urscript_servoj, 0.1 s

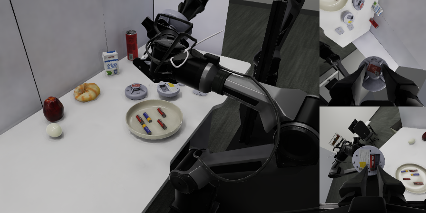R joints 42 80 -79 54 54 -20, 182 48 398, 4 91 -42, 72 -31 -62, 22. L joints -2 41 -42 -76 58 -58, 181 118 381, 50 -85 -18, 70 28 66, 42. Camera -159 683 651, 43 -67 -60, -84 -54 -1
servoj([0.7288, 1.3968, -1.3824, 0.9363, 0.9353, -0.3443]) # right
rq_move(200) # right
servoj([-0.0399, 0.7215, -0.7244, -1.3185, 1.0088, -1.0153]) # left
rq_move(147) # left

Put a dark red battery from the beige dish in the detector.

servoj([0.7053, 1.3953, -1.4065, 0.9218, 0.9718, -0.3350]) # right
servoj([-0.0682, 0.7085, -0.7153, -1.3094, 0.9493, -1.0314]) # left
rq_move(205) # left
